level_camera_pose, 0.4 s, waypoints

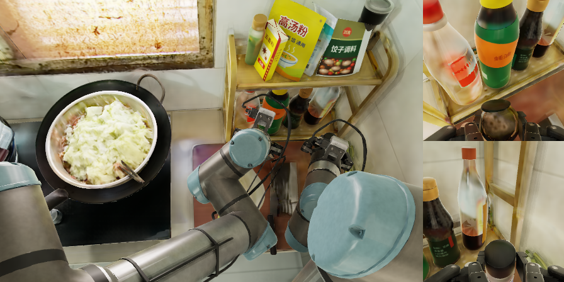R 346 771 378, 40 54 74, 88 0 -47, 44. L 143 775 388, 23 85 48, 90 0 -43, 47. Camera 911, 0 90 45, 100 0 0
R586693344540554574588500453044 L536694347523585548590500457047

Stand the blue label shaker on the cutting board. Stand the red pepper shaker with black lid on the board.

R586698344540554574588500453010 L536699347523585548590500457013
